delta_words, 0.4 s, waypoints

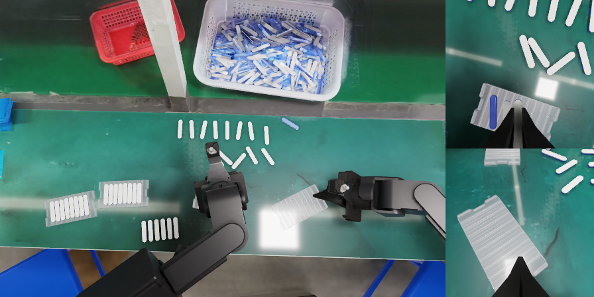R 222 866 134, -73 67 11, 15 0 99, 0. L -12 830 156, -8 92 38, 98 -1 21, 7. Camera 896, 0 96 28, 100 0 0

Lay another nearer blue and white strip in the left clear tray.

L right 3 down 17 near 14 cw 2 close 7
